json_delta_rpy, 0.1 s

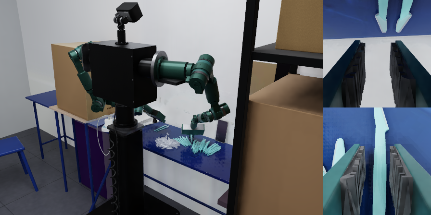R 534 -46 23, 54 43 -72, 62 -78 -1, 18. L 524 213 72, 74 -7 -67, 10 100 0, 19. Camera -1037 -1085 920, 72 60 -34, 64 -77 0

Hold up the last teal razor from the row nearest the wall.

{"right": {"position": {"x": -0.2, "y": 1.9, "z": 1.2}, "rotation": {"roll": 0.2, "pitch": 0.0, "yaw": 0.1}, "grip": 0.17}}
